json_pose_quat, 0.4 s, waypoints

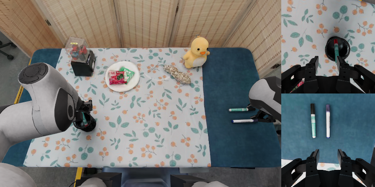R 360 -445 187, 0 0 -100, -100 -6 0, 40. L 330 288 207, 0 0 -100, -24 97 0, 40. Camera 141 24 861, 40 2 -92, 3 -100 -1
{"right": {"position": [0.360, -0.445, 0.187], "rotation": [0.001, 0.729, -0.685, -0.001], "gripper": 0.040}, "left": {"position": [0.330, 0.288, 0.207], "rotation": [0.001, 0.122, -0.992, 0.001], "gripper": 0.040}}

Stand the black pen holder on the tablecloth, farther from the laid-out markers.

{"left": {"position": [0.328, 0.288, 0.206], "rotation": [0.000, 0.125, -0.992, 0.002]}}
